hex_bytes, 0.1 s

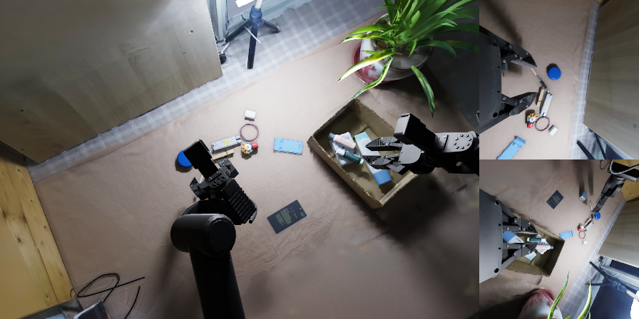R 318 852 202, -46 87 19, 39 0 92, 24. L -81 933 162, -27 88 38, 80 -2 60, 70. Camera 994, 0 98 21, 100 0 0

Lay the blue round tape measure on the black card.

800800800800800800C5989E7A984580A8028045F7
